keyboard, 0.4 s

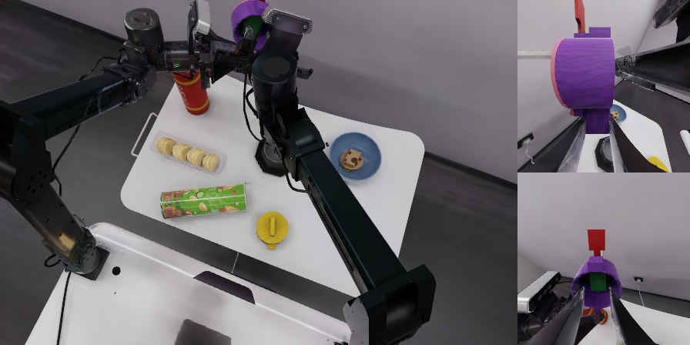R 0 539 426, -15 23 96, 91 42 4, 36. L -34 606 436, 99 10 12, 14 -26 -96, 31. Camera 912, 0 95 30, 100 0 0

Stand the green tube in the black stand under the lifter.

R> d4 r4 s20 z14 L> r1 w1 x31
